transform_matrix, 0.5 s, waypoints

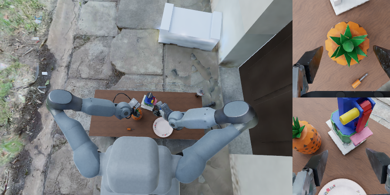R 376 -98 352, 44 37 -82, 63 -77 0, 59. L 355 60 297, 20 -17 -97, -65 -76 0, 74. Camera 70 -38 1529, 31 1 -95, 3 -100 0
right matrix: 0.634 0.634 0.442 0.376 0.518 -0.773 0.366 -0.098 0.574 -0.003 -0.819 0.352; gripper: 0.059
left matrix: 0.734 -0.650 0.198 0.355 -0.627 -0.760 -0.171 0.060 0.262 0.002 -0.965 0.297; gripper: 0.074

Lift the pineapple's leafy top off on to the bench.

right matrix: 0.634 0.636 0.440 0.376 0.519 -0.772 0.367 -0.098 0.573 -0.004 -0.819 0.352; gripper: 0.060
left matrix: 0.734 -0.651 0.195 0.357 -0.628 -0.759 -0.170 0.058 0.259 0.002 -0.966 0.282
